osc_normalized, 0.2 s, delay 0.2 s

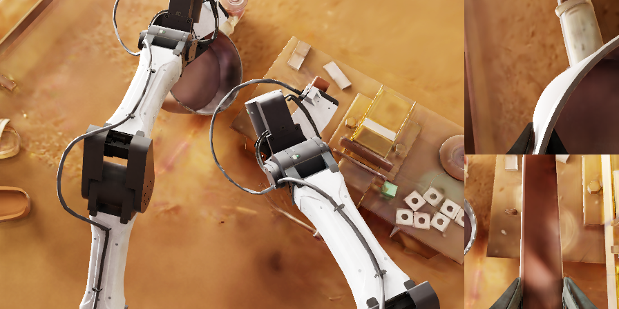R 399 -25 291, 58 -5 -81, -31 -94 -16, 30. L 614 236 207, 60 19 -78, -46 -71 -53, 8. Camera 4 6 1226, 34 7 -94, 20 -98 0

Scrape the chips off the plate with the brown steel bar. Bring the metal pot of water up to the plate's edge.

[0.012, -0.003, 0.002, 0.001, -0.006, -0.012, 1.00, 0.007, -0.010, -0.013, 0.007, 0.005, 0.003, 1.00]
